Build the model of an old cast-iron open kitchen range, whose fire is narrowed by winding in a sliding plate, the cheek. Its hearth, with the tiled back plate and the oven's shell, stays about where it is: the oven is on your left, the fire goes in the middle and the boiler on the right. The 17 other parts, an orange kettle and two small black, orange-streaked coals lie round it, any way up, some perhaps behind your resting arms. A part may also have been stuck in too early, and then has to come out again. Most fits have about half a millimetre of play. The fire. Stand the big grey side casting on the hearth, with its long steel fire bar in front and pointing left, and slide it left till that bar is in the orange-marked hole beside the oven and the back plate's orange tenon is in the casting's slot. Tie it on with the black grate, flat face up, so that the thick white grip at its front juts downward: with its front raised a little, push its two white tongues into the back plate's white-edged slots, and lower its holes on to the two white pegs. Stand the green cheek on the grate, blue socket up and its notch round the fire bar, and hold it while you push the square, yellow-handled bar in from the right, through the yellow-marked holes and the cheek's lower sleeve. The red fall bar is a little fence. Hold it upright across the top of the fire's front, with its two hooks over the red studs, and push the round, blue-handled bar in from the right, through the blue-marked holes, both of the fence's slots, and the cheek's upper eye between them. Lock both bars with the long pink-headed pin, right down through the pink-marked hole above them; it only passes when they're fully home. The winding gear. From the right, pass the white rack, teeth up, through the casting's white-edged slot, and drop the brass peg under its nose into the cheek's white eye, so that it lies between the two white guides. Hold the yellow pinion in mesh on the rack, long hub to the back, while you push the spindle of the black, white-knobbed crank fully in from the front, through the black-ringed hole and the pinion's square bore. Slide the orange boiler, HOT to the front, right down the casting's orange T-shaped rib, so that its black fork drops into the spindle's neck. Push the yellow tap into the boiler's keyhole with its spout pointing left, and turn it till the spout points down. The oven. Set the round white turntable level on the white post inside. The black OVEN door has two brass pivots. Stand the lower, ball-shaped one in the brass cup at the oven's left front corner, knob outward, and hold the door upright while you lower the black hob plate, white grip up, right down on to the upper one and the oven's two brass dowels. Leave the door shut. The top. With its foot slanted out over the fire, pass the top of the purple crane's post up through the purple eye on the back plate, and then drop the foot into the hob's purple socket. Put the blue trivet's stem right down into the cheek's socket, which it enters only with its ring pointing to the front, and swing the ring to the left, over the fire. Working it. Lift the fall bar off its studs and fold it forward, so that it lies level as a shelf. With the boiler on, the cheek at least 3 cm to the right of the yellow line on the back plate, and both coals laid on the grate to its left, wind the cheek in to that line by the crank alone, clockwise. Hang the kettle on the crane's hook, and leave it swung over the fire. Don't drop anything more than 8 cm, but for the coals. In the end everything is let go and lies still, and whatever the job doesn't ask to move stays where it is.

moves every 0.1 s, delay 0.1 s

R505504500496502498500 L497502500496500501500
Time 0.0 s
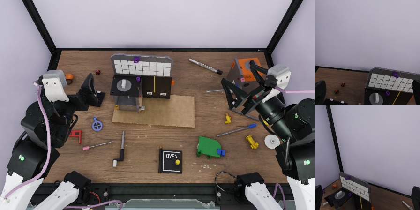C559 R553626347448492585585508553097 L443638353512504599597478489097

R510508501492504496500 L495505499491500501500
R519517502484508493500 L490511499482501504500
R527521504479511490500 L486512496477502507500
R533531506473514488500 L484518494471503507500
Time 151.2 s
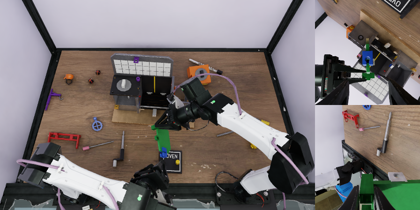C559 R501697342421561492561579505014 L501699309527551582420559489043

R499498502 L513510511498503498500
R499498502 L515509507498504498500
R499498502 L513513509497503499500
R499498502 L511511507497503500500
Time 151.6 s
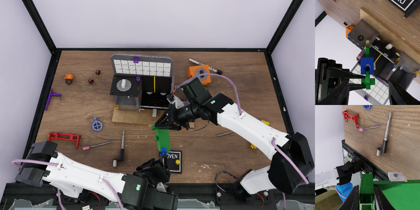C559 R501697342421561492561579505014 L502701315527550582421560490043

R499498501 L512509503496503499500
R499498501 L511509501496504499500
R499498501 L510509502496503499500
R499498501 L509509502496503499500
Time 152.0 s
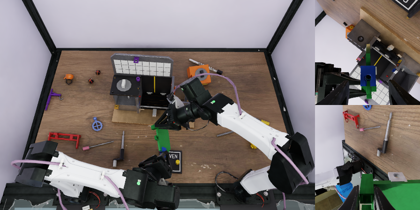C559 R501697342421561492560579506014 L504703318528550582421560490043

L510509502496503499500
L509509502496503499500
R499498501 L508508500496503499500
L508506498496503499500
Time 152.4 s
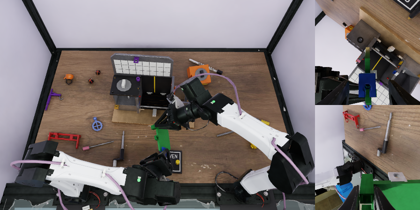C559 R501697342421561492560580506014 L505704320527550582420560490043

L507505495496503499500
L506505495496502499500
L505505495496502499500
L505505495496502499500
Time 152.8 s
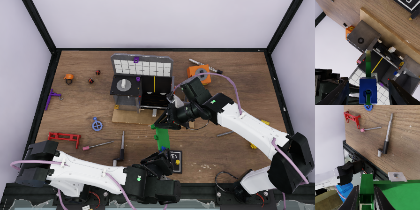C559 R500697342421560492560580506014 L505705320528550582420560491043

L505505495496502499500
L505505495496502499500
L505505495496502499500
L505504496497502499500
L504503497
L502502498
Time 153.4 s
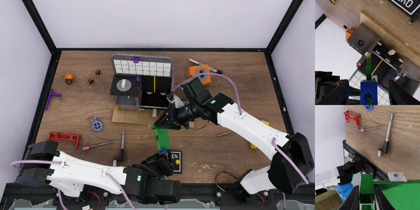C559 R500697342421560492560580506014 L506705320529551581421560490043

L501502499
L500502499
L500502499
hold
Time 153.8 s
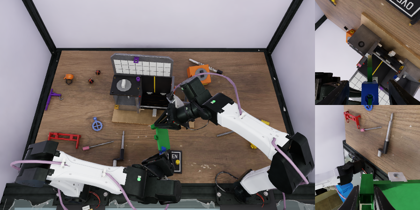C559 R500697342421560492560580506014 L507706319530552580421561490043

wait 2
R501501500 L500501499500500501460
R501502500 L500501500500500500460
R501502500500500500518 L500501500500500500476
R501502500500500500518 L500501501500500500485
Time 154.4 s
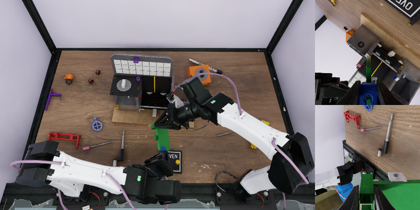C559 R500697342421560492560580506015 L506706319530552580421561490017

R501502500500500500516 L500501500500500500485
R501503499 L500498501500500500485
R502503499 L501497501
R502503499 L501496501
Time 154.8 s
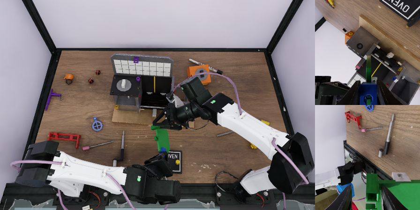C559 R500696342420560492559580507030 L506707319530553579420560490017

R506497501 L500496502
R511490504499502499500 L500496502
R526479505 L500495502
R540469504 L501495502
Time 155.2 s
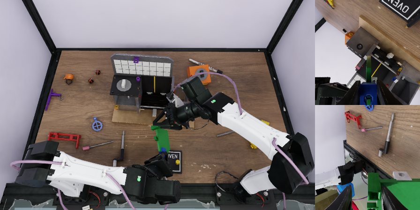C559 R501695343421560492560580506030 L506707319530553579420559490017

R555468505507501498500 L501496501
R563475500513500494500 L501495502
R563496491519497490500 L500495502
R559512488523496487500 L500495502
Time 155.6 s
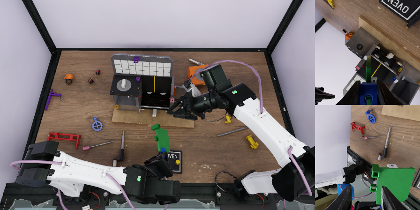C559 R515683347419559502559580512031 L506707319530554579420559490017

R556517492529496486500 L500495502
R555520497532497486500 L500495502
R555518502534498486500 L500495502
R554516503535498487500 L500495502
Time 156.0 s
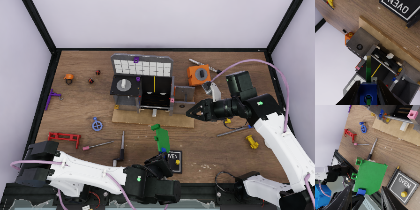C559 R530680345423560520563568537031 L506707319530554579420559490017

R552516504535498486500 L500495502
R551515505535498486500 L500495502
R547513505534497487500 L502489507501494493490
R543512504532495488500 L503482512500489487490
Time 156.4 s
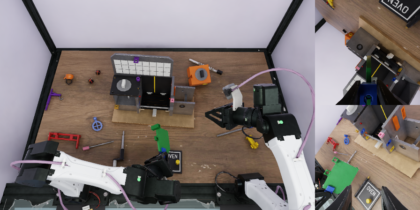C559 R546680347430556545570544556031 L506707319530554579420559490017

R537511501529494490500 L500480520498482480490
R532511499526493492500 L497481525496476475490
R524512498521493494500 L495486527494473472490
R518511497517492496500 L495490527492472470490
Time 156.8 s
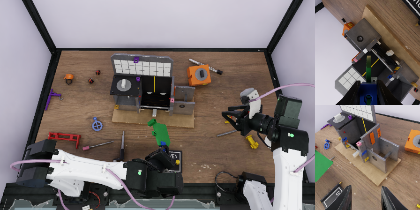C559 R560680348436546562575517564031 L506703325526552581434571476017

R510510496512492498500 L497491526491471469490
R507511495508494499500 L498493526491471469490
R503511496504495500500 L498494525490471469490
R500511497502496501500 L498495524490472469490
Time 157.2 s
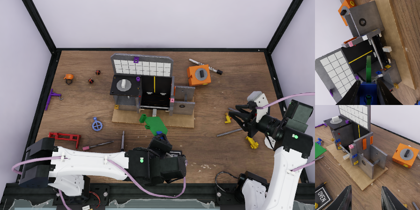C559 R565678348436538567572500569031 L505699333518552584466583456017

R499511497499497502500 L498496524489472469490
R500513497497498503500 L499497523488473468490
R501514498496499503500 L500499522488473468490
R501514498495500504500 L500500522487473468490
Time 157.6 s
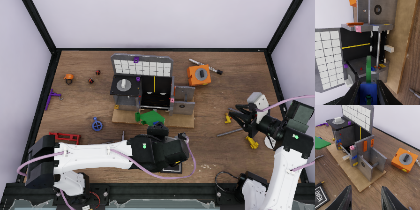C559 R565677348435536567570495571031 L503695342510554584505584445017

R501515498494500504500 L501500521487473468490
R501515498494500504500 L501500521487473468490
R501515498494501504500 L500501521487473468490
R501515498493501504500 L501502521487473468490
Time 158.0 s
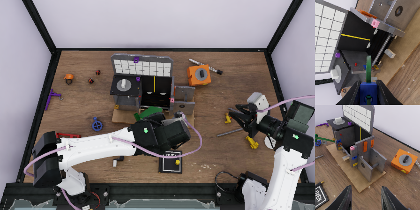C559 R564677348434535567569494572031 L502692351505559580544571445017

R501515498493501504500 L501502521487473468490
R501515498493501504500 L502502520487474468490
R501515498493501504500 L503501520487474468490
R501515498493501504500 L503501520487474468490
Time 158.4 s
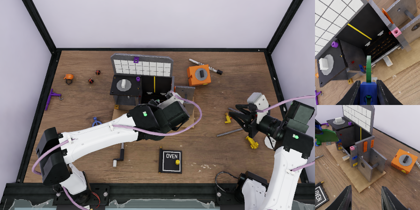C559 R564677348434535567569494572031 L500690359502565576576548456017

R501515498493501504500 L504501520486473467490
R501515498493501504500 L504502520486473467490
R501514498494501504500 L508504528487476469490
R501510499495501503500 L512507536488478471490
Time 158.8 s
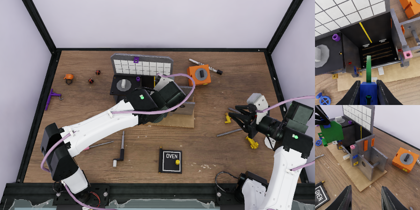C559 R565679348434536566570496572031 L499687368503571570595520477017

R501505499497500502500 L518510543491486479490
R500502499 L523512545493493486490
L524512537495499492490
L523510530497502494490
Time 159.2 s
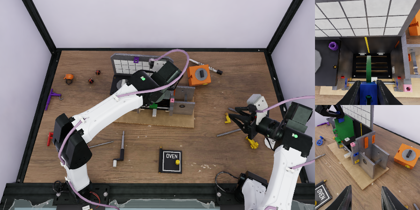C559 R565681348434537565570500571031 L500688381503575566600502493017

L517508518498503496490
L513507511498503497490
L512504507499503497490
L512503505499503496490
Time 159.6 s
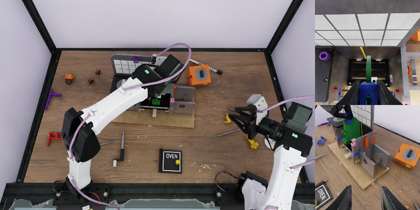C559 R565681348434537565570500571031 L502690387503577564600501494017

L512503504499503497490
L512503504499503497490
L511502504500503497490
L511503504499503497490
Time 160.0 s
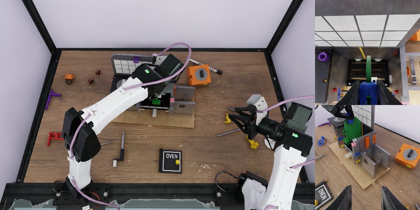C559 R565681348433537565570500572031 L502690387504577564600501493017

L511503504499503497490
L511503504499503497490
L511503504499502497490
L511503504500502497490
L511503504500502497490
L511504504499502497490
L511504504499502497490
L511504504499502497490
L510504503499502497490
L510503503499502497490
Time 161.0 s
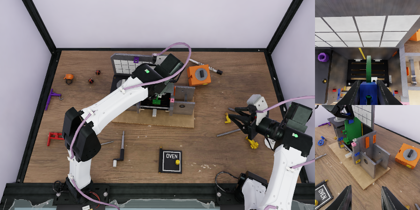C559 R565681348433537565570500572031 L502690387504577564600501493017

L509503503500502497490
L509502503500502497490
L508501503500502497490
L508501503500502497490
L508501503500502497490
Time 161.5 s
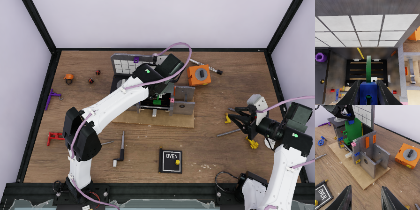C559 R565681348433537565570500572031 L503691387505577564600500493017

L508501503
L508501503
L507501503
L507501503
L506501503
L505502503
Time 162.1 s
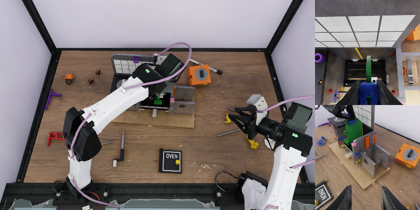C559 R565681348433537565570500572031 L504691387506577564600499492017

L505502502
L504502502
L504502501
L503502501
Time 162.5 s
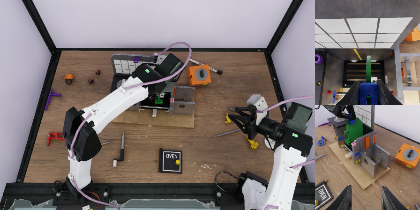C559 R565681348433537565570500572031 L504690387507577564600498491017

L503502501
L503503501
L503502501
L503502501
L503503501
L503503501
L503503501
L503502501
L503503501
L503503501
L502502501
L502502501
L502502501
L502502501
L502502501
L502502501
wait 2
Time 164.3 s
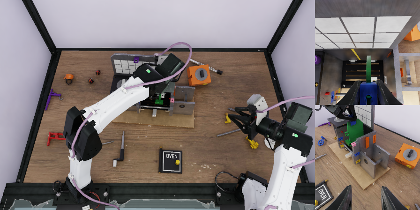C559 R565681348433537565570500572031 L505691388507577563600498491017

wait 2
L501501501
L503503503
L506508507
L509512509
L509515509
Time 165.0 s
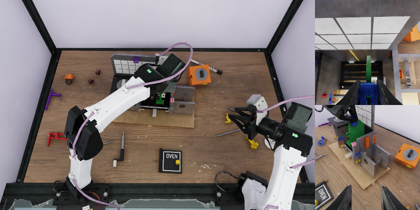C559 R565681348433537565570500572031 L506693389507577563600498491017

L507514507
L505514505
L503517502
L501525500
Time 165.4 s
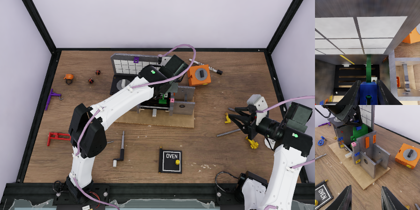C559 R565681348433537565570500572031 L508697391508577564600497491017

L500526499
L501518499
L501516498
L502514498
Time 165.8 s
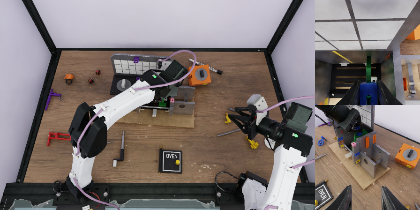C559 R565681348433537565570500572031 L508703391508577563600497491017

L501516497
L501512497
L501509494
L500507492
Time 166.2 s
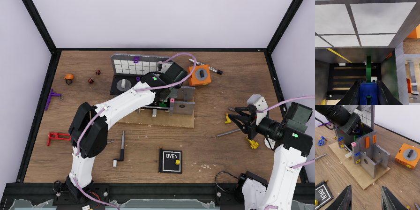C559 R565681348433537565570500572031 L508706391508577563600497491017

L500507490
L499505490
L499502489
L500499489
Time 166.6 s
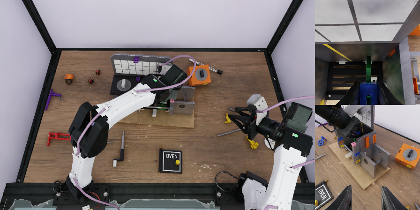C559 R565681348433537565570500572031 L508708391508577563600498491017

L499500488
L498500487
L498499487
L498499488
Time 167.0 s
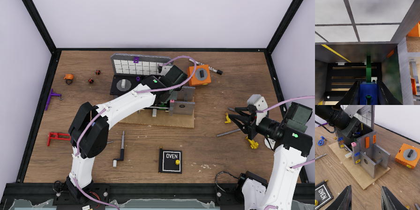C559 R565681348433537565570500572031 L509708391508576564600498491017

L498499488
L498499488
L498499488
L498499488
L498499488
L498499491
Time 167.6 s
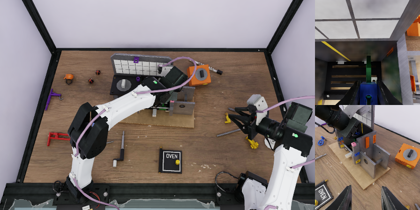C559 R565681348433537565570500572031 L509708390508576564600497491017

L497499494
L496499497
L496499497
L496499497
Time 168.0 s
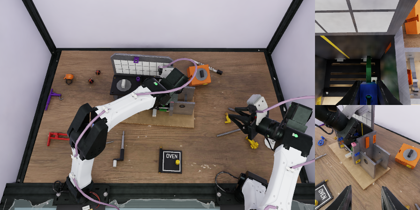C559 R565681348433537565570500572031 L509708389508576564600497491017

L496499497
L496499497
L496499497
L498499498
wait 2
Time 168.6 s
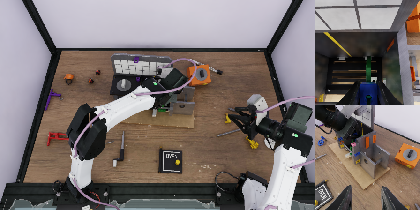C559 R565681348433537565570500572031 L508708388507577564600498491017

hold
L501499499
L502500497500500499490
L502500498
L502500498
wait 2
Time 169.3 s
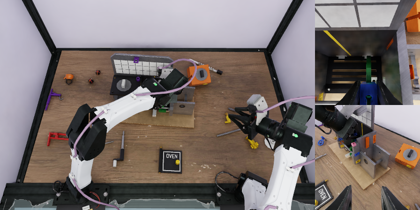C559 R565681348433537565570500572031 L508708387507577563600497492017

hold
R506499503499500497500 L501500500
R511498506499500494500 L500500500
R520506510494498490500
R526518511490495487500
R535532513483493483500
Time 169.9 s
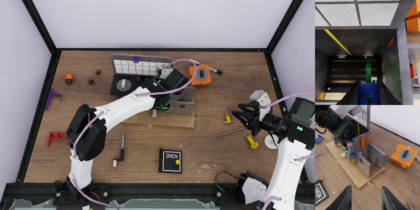C559 R569680351435540564569498572031 L508708387507577563600497492017

R540540512479490479500
R544545512476487476500
R545547510475484474500
R549548509474484472500
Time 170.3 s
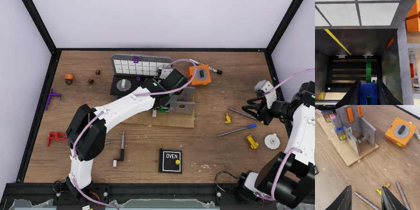C559 R582690361438562549564503577031 L508708387507577563600497492017

R551548508473483472500
R553547508471484471500
R553545507470483471500
R553543507469483471500
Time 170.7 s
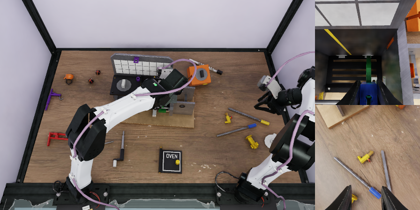C559 R600704370452584526556506583031 L508708387508577563600497492017

R554541506469484471500
R553539504468485472500
R551536501468485473500
R536537491473487479500
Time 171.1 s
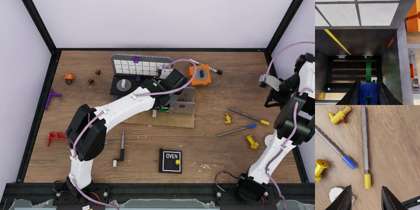C559 R618718379475597500548513587031 L508708387508577564600497492017

R523539482477490485500
R509528475483493491500
R503519479490494493500
R498516481492496497500
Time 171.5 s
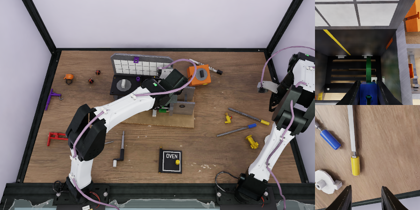C559 R625730379488598482545521587031 L508708387508577563600497491017

R495514482492497500500
R496506486494497500500
R497502487494497500500
R496501486494497500500
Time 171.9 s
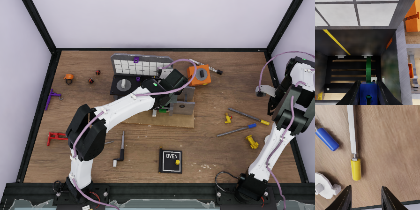C559 R625734377488597480545523586031 L508708387508577563600497491017

R496500486493497499500
R496500486493497499500
R496500485493497499500
R496500486493497500500
R496500486493497500500
R496500486493497500500
R496500486493497500500
R496500486493497500500
R496500486493497500500
R496500486494497500500
R496500488494497500500
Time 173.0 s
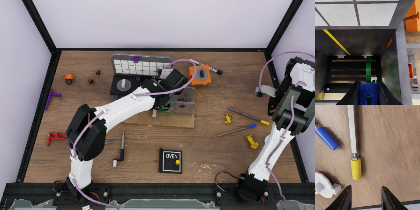C559 R625734377489597479544524587031 L508708387508577563600497491017

R496499491496498500500
R497497495
R497498496
R496498497
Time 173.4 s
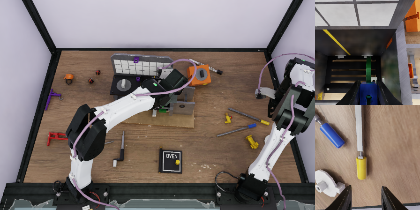C559 R625735375489596476543527586031 L508708387508577563600497491017

R496498497
R497498497
R497497497
R497497497
R496498497
R497497497
R496497497
R496501496
R496504494498499501500
R495511492
R496515492499500501500
R497512496
R499510499
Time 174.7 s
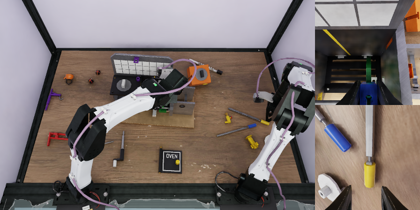C559 R623739371486595471542532585031 L508708387508577563600497491017

R501509501503501499500
R500510499
R501506501503501500500
R502505502503500499500
